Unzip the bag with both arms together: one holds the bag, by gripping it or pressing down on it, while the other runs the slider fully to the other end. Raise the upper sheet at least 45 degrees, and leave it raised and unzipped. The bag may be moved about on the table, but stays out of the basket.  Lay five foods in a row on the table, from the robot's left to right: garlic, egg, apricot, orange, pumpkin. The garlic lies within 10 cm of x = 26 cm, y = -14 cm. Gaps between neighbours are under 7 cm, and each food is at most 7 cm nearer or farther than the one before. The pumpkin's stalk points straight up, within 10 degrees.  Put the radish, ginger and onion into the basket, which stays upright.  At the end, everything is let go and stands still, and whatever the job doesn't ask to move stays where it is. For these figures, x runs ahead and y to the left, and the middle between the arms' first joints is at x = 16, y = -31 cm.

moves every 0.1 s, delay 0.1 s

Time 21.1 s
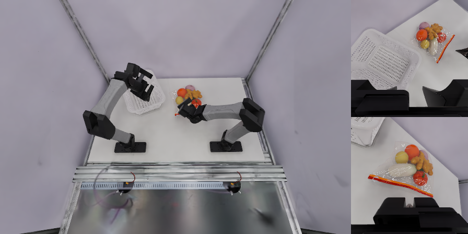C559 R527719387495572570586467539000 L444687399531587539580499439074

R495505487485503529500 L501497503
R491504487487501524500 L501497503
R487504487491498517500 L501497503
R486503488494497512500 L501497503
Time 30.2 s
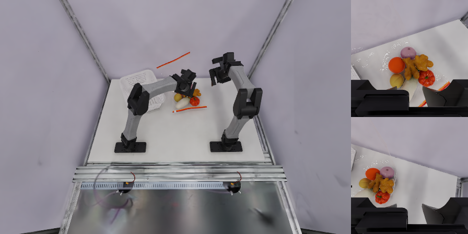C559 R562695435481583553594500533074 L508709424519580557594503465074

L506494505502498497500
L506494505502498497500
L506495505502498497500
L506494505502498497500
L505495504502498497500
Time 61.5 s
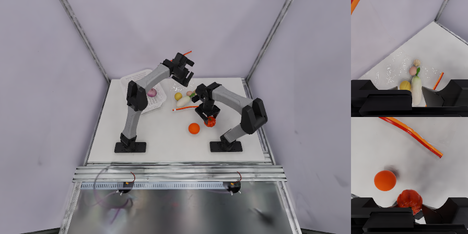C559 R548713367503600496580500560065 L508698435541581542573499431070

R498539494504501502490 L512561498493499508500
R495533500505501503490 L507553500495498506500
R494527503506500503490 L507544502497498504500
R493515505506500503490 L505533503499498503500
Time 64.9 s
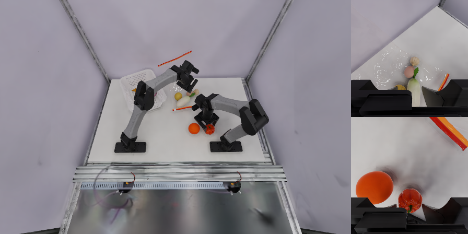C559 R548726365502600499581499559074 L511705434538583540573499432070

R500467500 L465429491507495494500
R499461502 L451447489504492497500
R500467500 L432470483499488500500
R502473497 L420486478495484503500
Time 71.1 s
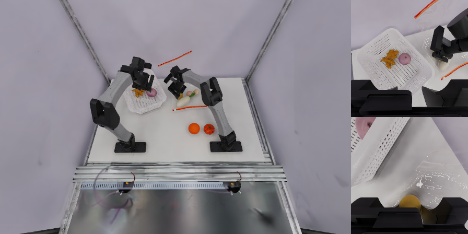C559 R497730436473594519554499584054 L443688415514586549596500472070

R498505495499500499477
R498505495
R498505495
R498504495
R498504495
R499489495
R499474494
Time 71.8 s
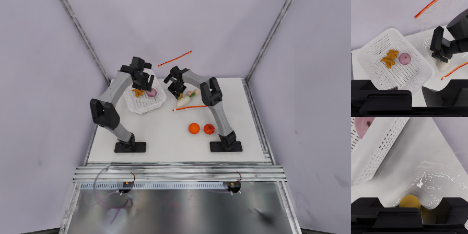C559 R497730436473594519554498584054 L443688415514586549596500472070

R499454490
R499436489
R500436475
R504443459
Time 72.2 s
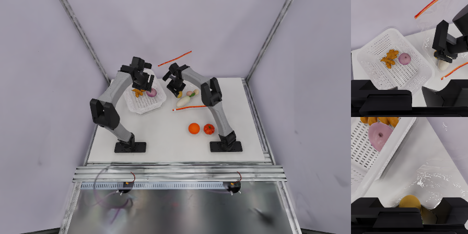C559 R495719435473594519554499584054 L443688415514586549596500472070

R507460434
R506471420
R503479416
R497481422504503503490
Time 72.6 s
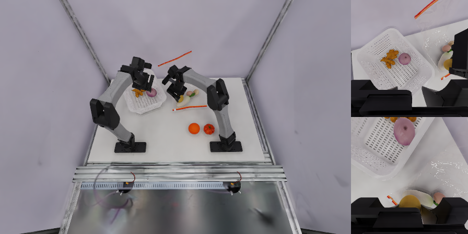C559 R499713408477597512551502586054 L443688415514586549596500472070

R494482429506504505490
R494482431506505506490
R495485437505506506490
R495488442505506506490
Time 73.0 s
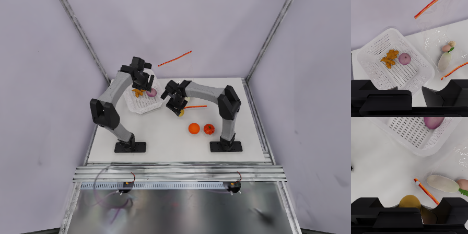C559 R499712381477596512549501587054 L443688415514586549596500472070

R496498458504507505490 L513504501498504501500
R497506470504507505490 L527509501496507502500
R497516484504507504490 L550516503493513504500
R496523491504506505490 L568521505491517506500
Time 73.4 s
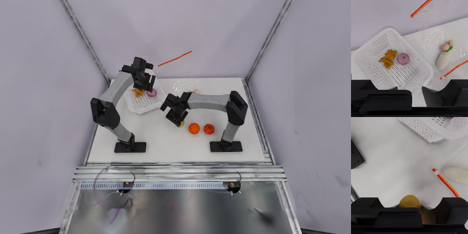C559 R499716367477596514551500586054 L450690415517587546594500465070

R494525496504504506490 L576524506490518507500
R492527499504503506490 L574525505489517508500
R489520502504503507490 L571524503489516508500
R487516504504502506490 L569524502489517509500
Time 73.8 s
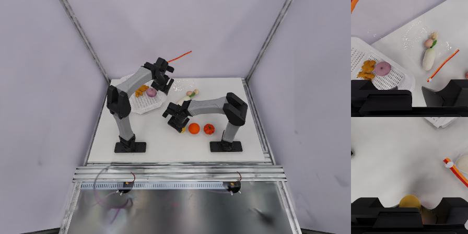C559 R501727363477596515553499585054 L476698419521592532583501444070

R488508505503502505490 L562523499489516509500
R490501505503501504490 L556523496489516509500
R493497505502501504490 L539525494490512508500
R495496504502501503490 L525527493491509507500
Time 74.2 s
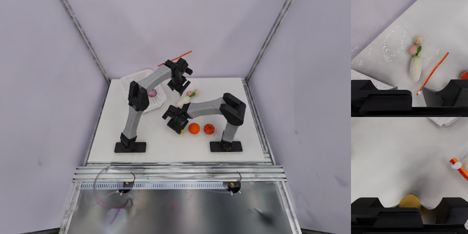C559 R499730364475595516554500584054 L499704422521595524573501432070

R497496503 L509527491492505506500
R498496503 L503526493494503505500
R498496502 L500519495496502504500
R499496502 L500515496497502503500
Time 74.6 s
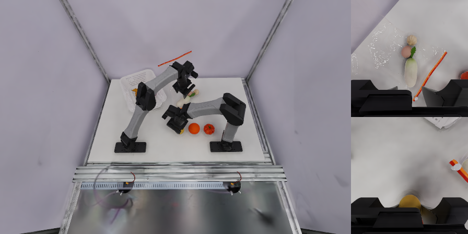C559 R498730364474595517554500584054 L501709421519596519570500429070

R499496502 L501513497498502503500
R499496502 L501512498498501502500
R499496502 L502512498498501502500
R498495502 L501511498498501502500
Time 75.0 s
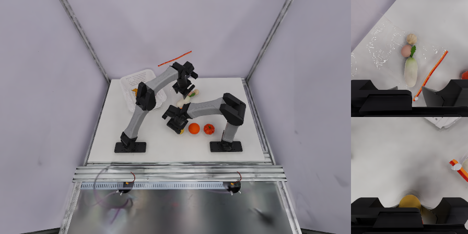C559 R498730364474595517554500584054 L501710421518597518570500429070

R499496502 L502511498498501502500
R498496502 L502511498498501502500
R499496502 L502511498498501502500
R499496502 L502511498498501502500
R499496502 L501511498498501502500
R499496502 L501510498
R499496502 L501507499
R499496502 L501505499
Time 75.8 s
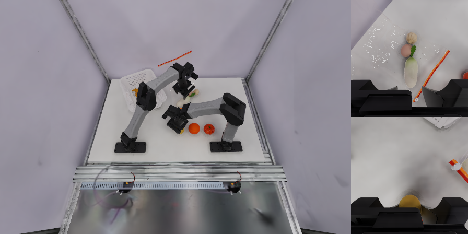C559 R498730364474595517554500584054 L501711421517597517570500428070

R499496502 L501504499
R499496501 L501504499
R498496501 L501504499
R498496501 L501504499
R499497501 L501504499
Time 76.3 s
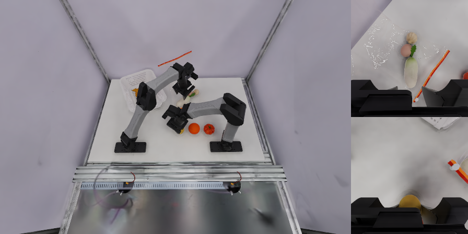C559 R498730364474595518554499584054 L501711421517597517570500428070

R499497501 L501503499
R499497501
R499497501
R499497501
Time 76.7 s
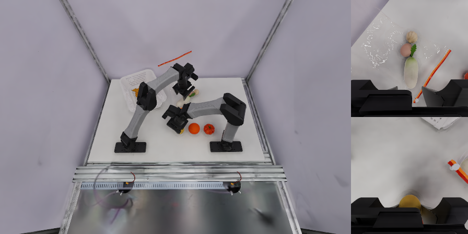C559 R498730364474595518554499584054 L501712421517597516570500428070

R499497501
R499498500
hold
hold
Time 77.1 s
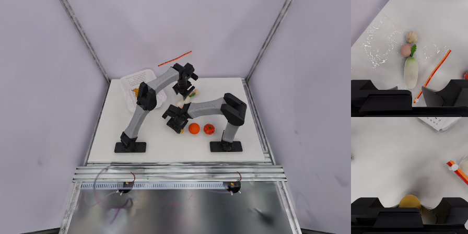C559 R498729364473595518554499584054 L501712421517597517570500428070

hold
hold
hold
hold
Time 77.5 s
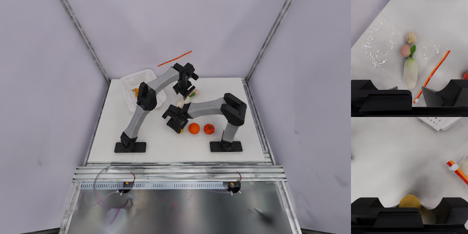C559 R498729364473595518554499584054 L501712420517597517569500428070

R499499500500500500521 L503503499
R499499500500500500521 L507505499
R499499500500500500520 L507505499
R499500500 L504504499
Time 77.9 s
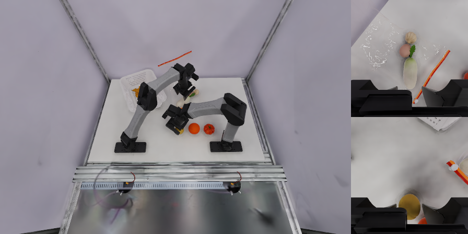C559 R498729364473595518554500584075 L503713420517597516569500427070

R505486498 L503512501
R511473496 L504522505
R523460495 L506534507
R530454495 L507541508
